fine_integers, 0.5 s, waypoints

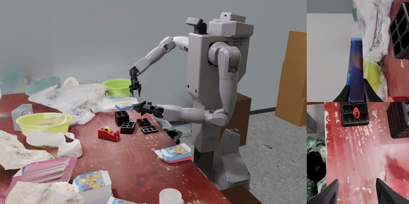R 422 -456 159, 5 57 -82, 100 -10 0, 49. L 532 -162 184, 66 -75 0, 0 0 -100, 16. Camera 1049 1700 920, -32 -88 -34, -94 34 0
42186,-45561,15948,-19732,-17864,-6183,4937,53180,-16177,18446,-6789,18032,-18048,1575

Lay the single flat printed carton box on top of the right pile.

42186,-45561,15948,-19738,-17865,-6185,4984,52621,-25939,13198,-5935,18663,-18674,1132
